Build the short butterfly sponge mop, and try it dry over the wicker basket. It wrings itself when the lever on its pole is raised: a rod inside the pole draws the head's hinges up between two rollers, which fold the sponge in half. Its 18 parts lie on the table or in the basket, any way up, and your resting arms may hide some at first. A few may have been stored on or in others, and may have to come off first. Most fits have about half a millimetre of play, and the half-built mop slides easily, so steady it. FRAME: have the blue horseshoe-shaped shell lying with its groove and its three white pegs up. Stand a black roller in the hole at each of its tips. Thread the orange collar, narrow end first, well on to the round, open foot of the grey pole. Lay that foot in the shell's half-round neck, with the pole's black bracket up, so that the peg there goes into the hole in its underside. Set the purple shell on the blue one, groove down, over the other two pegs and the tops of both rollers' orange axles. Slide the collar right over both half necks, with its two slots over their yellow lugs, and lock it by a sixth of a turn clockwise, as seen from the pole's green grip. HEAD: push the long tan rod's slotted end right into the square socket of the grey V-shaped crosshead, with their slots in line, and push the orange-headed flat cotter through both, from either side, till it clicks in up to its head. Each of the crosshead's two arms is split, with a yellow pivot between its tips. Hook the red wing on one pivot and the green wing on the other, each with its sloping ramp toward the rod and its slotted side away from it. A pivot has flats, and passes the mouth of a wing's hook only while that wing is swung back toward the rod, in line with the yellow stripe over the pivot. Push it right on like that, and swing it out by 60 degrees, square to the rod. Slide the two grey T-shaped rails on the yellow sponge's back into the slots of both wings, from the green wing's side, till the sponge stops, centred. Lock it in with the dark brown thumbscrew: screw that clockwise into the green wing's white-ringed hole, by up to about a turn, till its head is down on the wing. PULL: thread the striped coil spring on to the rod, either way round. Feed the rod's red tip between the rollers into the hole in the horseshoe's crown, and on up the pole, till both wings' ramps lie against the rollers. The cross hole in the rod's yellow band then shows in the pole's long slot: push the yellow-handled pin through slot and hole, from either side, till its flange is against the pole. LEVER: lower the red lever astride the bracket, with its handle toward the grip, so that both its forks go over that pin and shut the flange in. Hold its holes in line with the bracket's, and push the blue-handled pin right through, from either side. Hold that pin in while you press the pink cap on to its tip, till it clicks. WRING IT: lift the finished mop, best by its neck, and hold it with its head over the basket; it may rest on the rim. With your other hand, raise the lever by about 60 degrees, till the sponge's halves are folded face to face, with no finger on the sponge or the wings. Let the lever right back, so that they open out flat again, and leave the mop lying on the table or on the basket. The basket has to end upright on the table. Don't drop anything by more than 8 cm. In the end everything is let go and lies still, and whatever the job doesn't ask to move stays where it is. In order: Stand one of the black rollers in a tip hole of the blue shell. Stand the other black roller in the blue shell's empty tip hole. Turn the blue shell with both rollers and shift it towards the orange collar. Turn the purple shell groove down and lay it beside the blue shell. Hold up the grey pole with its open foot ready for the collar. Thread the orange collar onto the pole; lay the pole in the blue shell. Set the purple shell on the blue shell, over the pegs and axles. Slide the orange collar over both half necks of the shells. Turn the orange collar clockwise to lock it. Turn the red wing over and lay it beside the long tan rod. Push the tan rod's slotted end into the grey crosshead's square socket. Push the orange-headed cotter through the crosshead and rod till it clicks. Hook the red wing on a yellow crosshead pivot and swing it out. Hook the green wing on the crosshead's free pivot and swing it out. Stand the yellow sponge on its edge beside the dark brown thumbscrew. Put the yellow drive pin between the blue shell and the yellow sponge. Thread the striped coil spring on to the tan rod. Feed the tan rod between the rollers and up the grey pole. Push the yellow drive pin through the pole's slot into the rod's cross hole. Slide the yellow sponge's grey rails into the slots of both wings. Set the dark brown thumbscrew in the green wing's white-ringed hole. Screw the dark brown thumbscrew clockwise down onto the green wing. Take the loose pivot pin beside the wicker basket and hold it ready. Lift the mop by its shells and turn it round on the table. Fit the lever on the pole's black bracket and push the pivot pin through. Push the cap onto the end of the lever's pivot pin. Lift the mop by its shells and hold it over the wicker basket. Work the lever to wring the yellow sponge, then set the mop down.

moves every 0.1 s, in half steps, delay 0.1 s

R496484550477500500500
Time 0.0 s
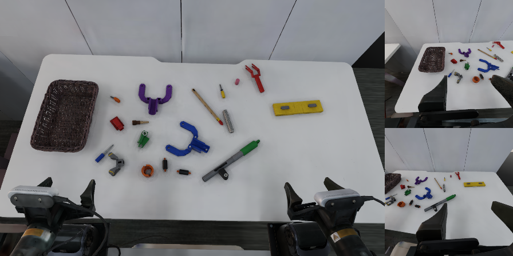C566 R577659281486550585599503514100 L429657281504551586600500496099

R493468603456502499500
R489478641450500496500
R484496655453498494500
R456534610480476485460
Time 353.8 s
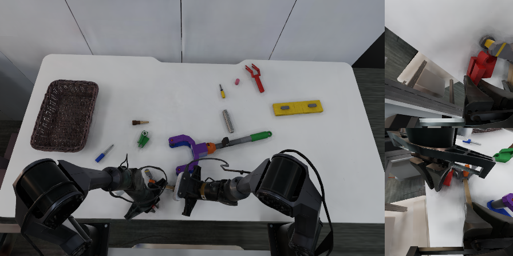C566 R490723290431571514522502598009 L473723274521595479567502574010

L499504502
L498504500
L496504499
L496502499
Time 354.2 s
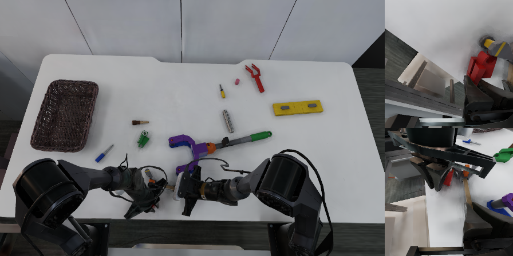C566 R491723290431571514522502597009 L473723274521595479568501573010

L496498501
L497500503
L497500505
L499502504
L499506504
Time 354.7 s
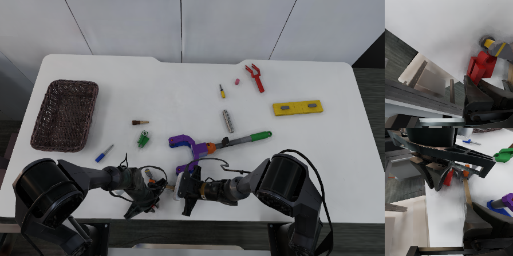C566 R491723290431571514522502597009 L473723274521595478568502573010

L497504503
L494504501
L491504504
L489504507
L488502509
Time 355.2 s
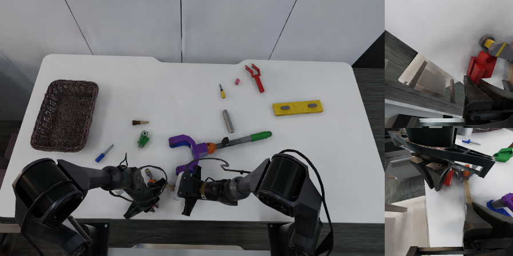C566 R491723291431571515523502597009 L472723274521595479568501573010

L488502509
L489502507
L491502506
L494504508
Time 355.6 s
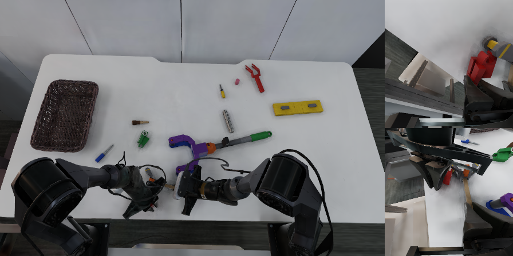C566 R491723291431571515524503597009 L472723274522595477567502574010

L494504508
L494504508
L493502506
L495502505
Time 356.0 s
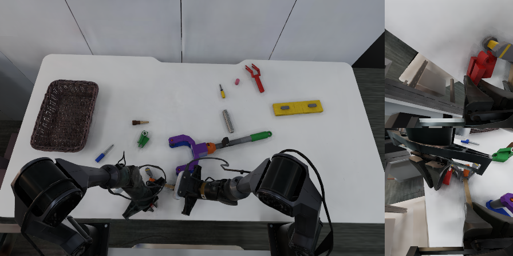C566 R491723291431571515524503597009 L472723274522595477568502573010

L495502505
hold
hold
hold
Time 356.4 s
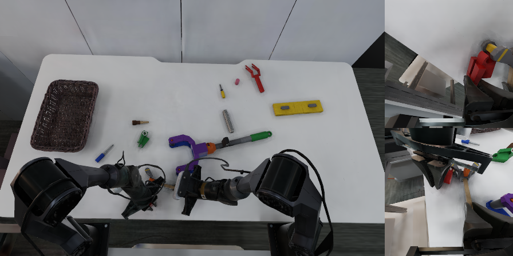C566 R490723291431571515523502597009 L471723275521595478568502573010

L506500499502504501492
L510500498504508501492
L510500499504506501492
L508498498
L508498498
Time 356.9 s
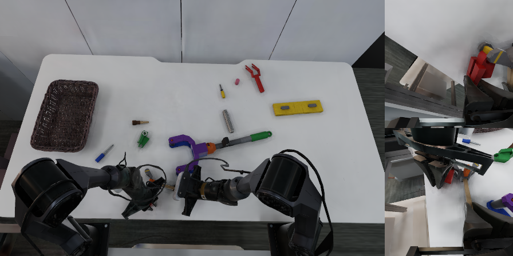C566 R490723290431571515522502597009 L471724275520596480570501572010

L508496498
L508496498
L508496498
L508496498
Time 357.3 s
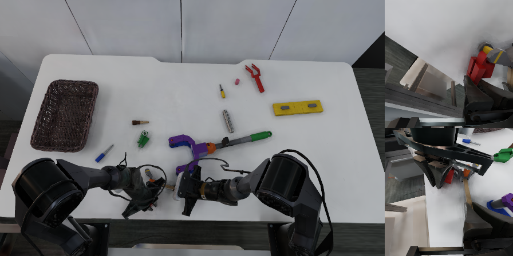C566 R491723290431571515522502597009 L471724275519596480570501572010

L508498500
L507498502
L505498503
L505498503
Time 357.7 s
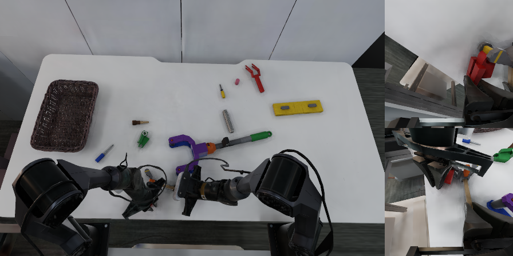C566 R491723290431571515523502597009 L471724275519596480570501572010

L505498503
L502498501
hold
hold
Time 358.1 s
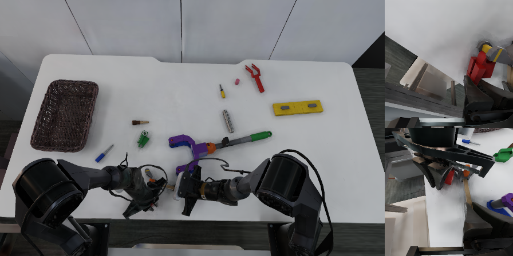C566 R490723290431571515523502597009 L472724275519596480570501571010

hold
L499500502
L497500503
L493500504
L493500504
L491500506
L490500509
L491500506
